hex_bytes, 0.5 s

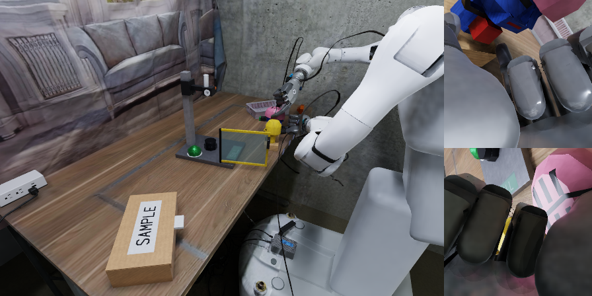R 246 416 1054, -73 66 17, 29 8 95, 75, tips -53 -119 236, -53 -213 236, -13 -140 136, 7 -140 130, 21 -146 122. L 285 502 1035, -88 11 47, 47 1 88, 41, tips -63 145 220, -63 197 221, -25 149 130, -6 151 126, 10 156 118. Camera 546, 0 51 86, 100 0 0

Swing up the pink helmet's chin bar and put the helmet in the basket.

8157F37F881280F802AA18008008008008008008008008008008008008008008007FB8008037F880F807FFF8528947D384F7377D3800800800800800800800800800
